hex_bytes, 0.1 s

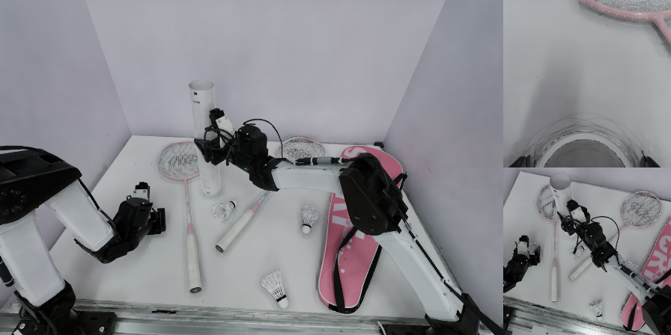R -123 441 635, -75 2 67, -67 0 -75, 64. L -296 643 508, -6 53 85, 100 0 7, 68. Camera 670, 2 66 75, 100 -2 0

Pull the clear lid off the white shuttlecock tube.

8008008008008008006348008008008097FF7FB0EC
